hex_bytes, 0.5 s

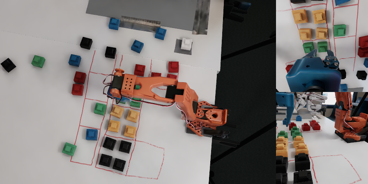R -54 831 238, 1 100 2, -95 0 32, 27. Camera 896, 0 96 29, 100 0 0

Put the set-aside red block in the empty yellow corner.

48C77880F8448156C2C41
